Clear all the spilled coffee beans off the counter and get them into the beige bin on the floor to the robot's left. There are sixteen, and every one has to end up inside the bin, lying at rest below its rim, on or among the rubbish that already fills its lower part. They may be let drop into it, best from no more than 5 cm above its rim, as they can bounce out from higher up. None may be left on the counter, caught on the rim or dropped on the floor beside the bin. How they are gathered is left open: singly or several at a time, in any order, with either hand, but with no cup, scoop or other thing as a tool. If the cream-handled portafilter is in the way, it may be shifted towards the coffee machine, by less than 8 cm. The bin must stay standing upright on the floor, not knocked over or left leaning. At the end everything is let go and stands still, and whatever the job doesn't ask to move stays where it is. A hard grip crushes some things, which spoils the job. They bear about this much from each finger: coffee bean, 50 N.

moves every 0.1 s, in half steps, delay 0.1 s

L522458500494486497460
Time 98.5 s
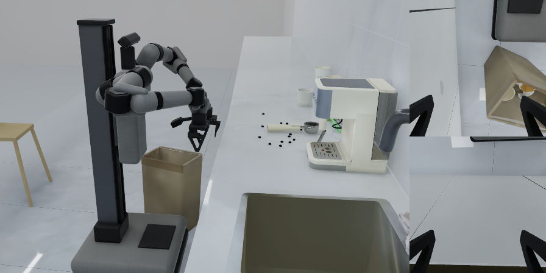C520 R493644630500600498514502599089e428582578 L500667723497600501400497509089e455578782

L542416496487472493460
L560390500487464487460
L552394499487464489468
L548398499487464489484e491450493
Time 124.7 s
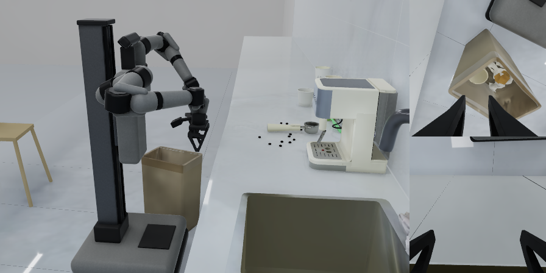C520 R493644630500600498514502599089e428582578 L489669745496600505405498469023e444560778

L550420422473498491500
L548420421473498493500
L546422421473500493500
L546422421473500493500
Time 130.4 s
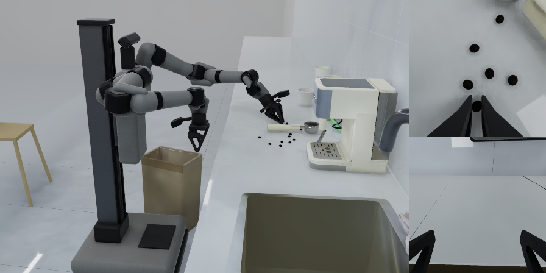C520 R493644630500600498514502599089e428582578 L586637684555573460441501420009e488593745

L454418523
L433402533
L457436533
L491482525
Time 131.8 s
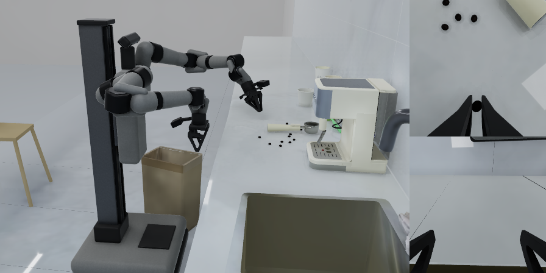C520 R493644630500600498514502599089e428582578 L558626695542585468427511433009e478579762

L318520624546520533500e402402559
L307516631540510538500e391410552
L307508619532504539500e388424542
L325502595524498536500e397444533
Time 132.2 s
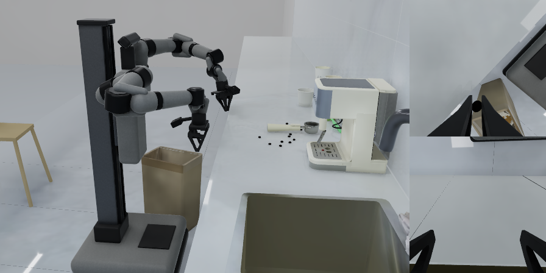C520 R493644630500600498514502599089e428582578 L520632717515599492416508447009e461562772

L360498567515496529500e416462523
L413494535506498517500e445478514
L465492512e474490505
L494494503
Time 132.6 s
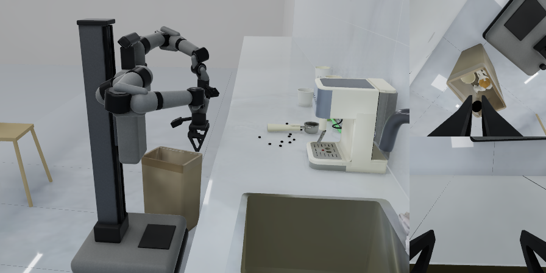C520 R493644630500600498514502599089e428582578 L496633729497600501416498446009e447555777

hold
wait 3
L503518508502498502500e506506499
L511574531507494505500e524524499
L515648569513492511500e546550501
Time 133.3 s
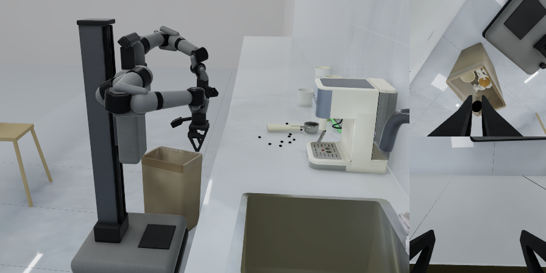C520 R493644630500600498514502599089e428582578 L496635731496600503416498445009e447556777

L493718603520494518500e561580502
L445756628527500523500e564600499
L396762642533512527500e556614496
L360736641533526529500e544618493
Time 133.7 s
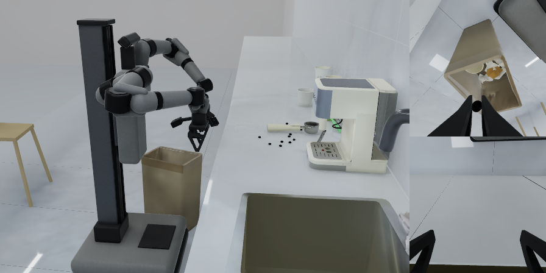C520 R493644630500600498514502599089e428582578 L491676754485597520418499443009e456570777

L352692624525534526500e529608493
L369636594516534520500e513586493
L419578555507524513500e506556495
L473534515502510504500e504526496
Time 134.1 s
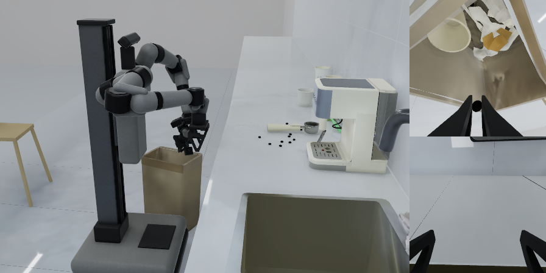C520 R493644630500600498514502599089e428582578 L462710778474588540408491461009e462588776

L508510497
L508504495
L506502499
L506502499
